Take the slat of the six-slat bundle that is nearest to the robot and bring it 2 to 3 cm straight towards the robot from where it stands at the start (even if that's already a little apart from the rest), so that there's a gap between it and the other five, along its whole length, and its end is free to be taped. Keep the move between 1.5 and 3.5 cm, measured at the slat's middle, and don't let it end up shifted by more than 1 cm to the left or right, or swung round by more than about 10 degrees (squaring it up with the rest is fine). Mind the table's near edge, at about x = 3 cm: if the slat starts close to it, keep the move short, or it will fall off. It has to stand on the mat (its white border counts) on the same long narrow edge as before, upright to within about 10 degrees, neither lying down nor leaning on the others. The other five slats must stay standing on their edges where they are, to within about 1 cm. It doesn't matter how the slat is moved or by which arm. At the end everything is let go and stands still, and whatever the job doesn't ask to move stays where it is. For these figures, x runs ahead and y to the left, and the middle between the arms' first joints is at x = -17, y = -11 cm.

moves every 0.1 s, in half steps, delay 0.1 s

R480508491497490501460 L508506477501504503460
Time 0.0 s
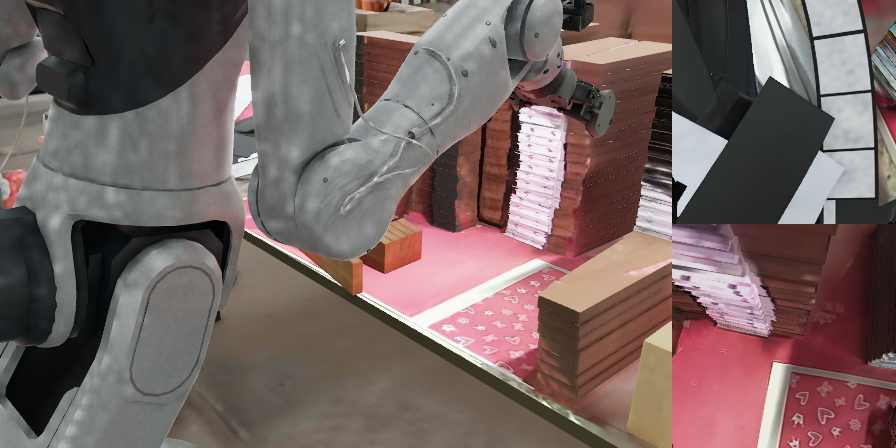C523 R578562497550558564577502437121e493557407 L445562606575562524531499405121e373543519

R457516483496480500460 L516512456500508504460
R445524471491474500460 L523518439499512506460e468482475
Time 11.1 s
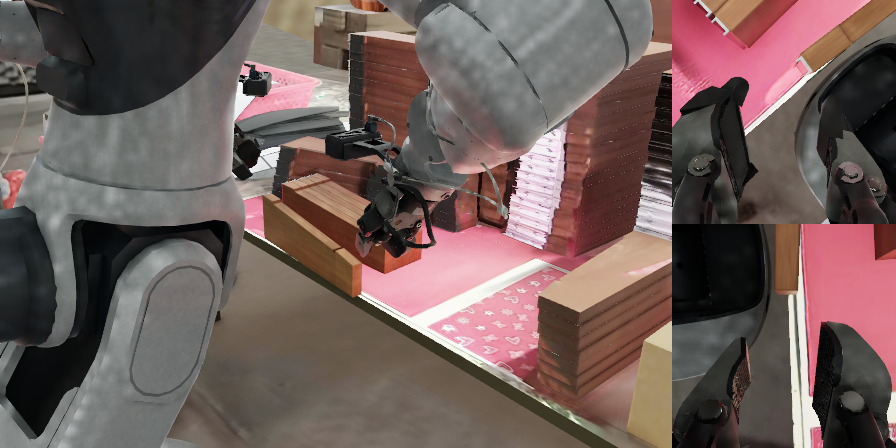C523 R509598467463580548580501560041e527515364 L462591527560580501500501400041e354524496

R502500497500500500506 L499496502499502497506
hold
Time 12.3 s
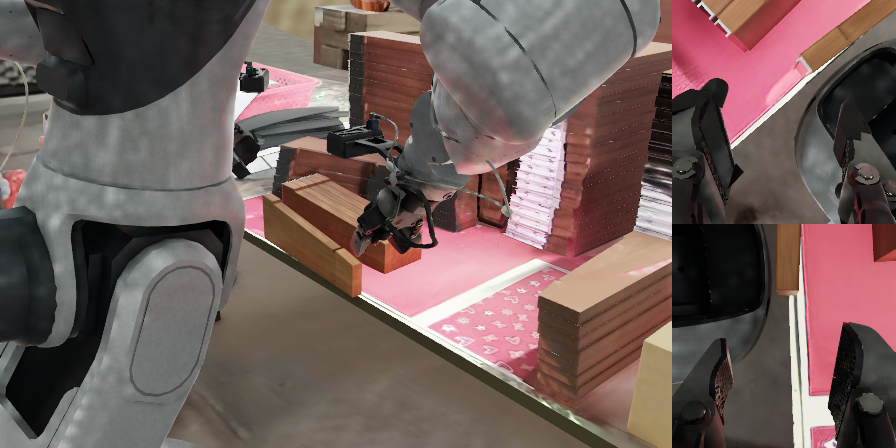C523 R509597466463579549580500560053e527514363 L462591527561579500499501400053e353523496

hold
hold
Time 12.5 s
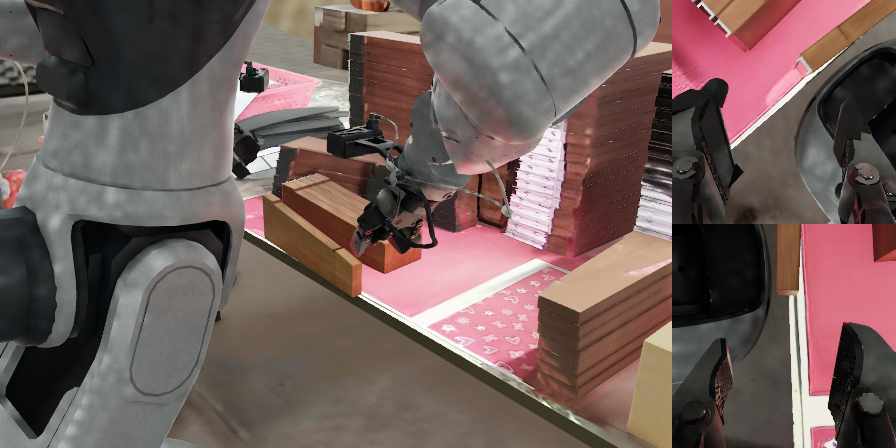C523 R509597466463579549580500560053e527514363 L462591527561579500499501400053e353523496

hold
hold
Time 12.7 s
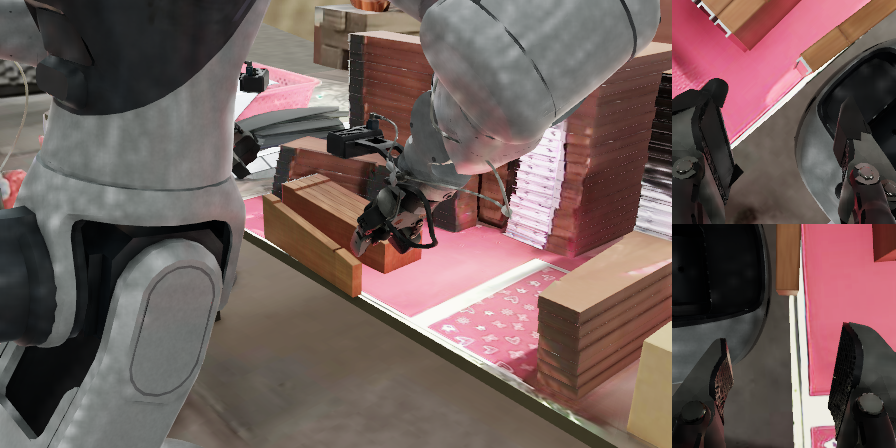C523 R509597466463579549580500560053e527514363 L462591527561579500499501400053e353523496

done
